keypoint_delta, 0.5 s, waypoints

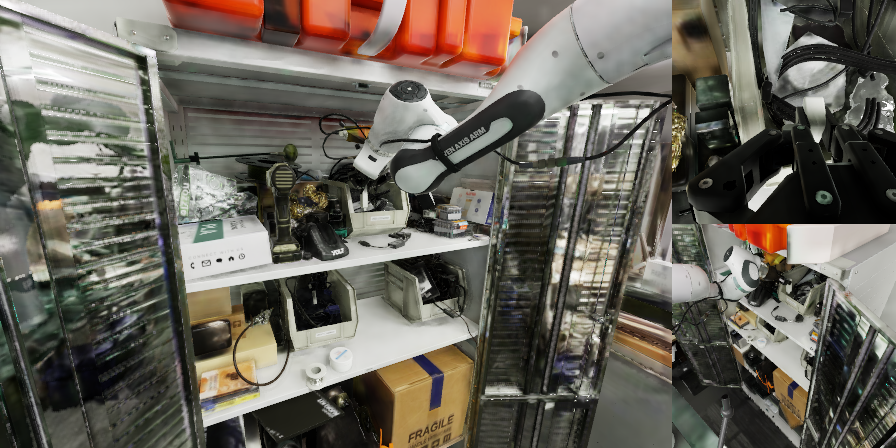R 84 68 811, -15 60 79, 98 -3 21, 16. Camera 545, 0 21 98, 100 0 0

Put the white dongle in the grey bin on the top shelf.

R500536492517497506486497499
